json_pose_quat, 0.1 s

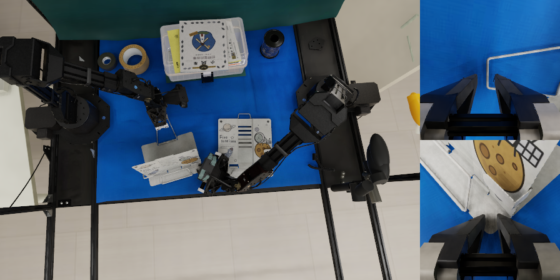R -226 34 16, 37 66 -66, 87 -50 -1, 12. L -9 171 20, -4 -1 -100, -98 -20 4, 19. Camera -318 -2 941, 21 -1 -98, -8 -100 0
{"right": {"position": [-0.226, 0.034, 0.016], "rotation": [0.211, -0.789, -0.455, -0.356], "gripper": 0.012}, "left": {"position": [-0.009, 0.171, 0.020], "rotation": [0.016, 0.775, -0.631, -0.014], "gripper": 0.019}}

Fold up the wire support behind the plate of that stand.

{"right": {"position": [-0.224, 0.032, 0.010], "rotation": [0.202, -0.793, -0.454, -0.353]}, "left": {"position": [-0.012, 0.172, 0.011], "rotation": [0.014, 0.774, -0.633, -0.011], "gripper": 0.017}}
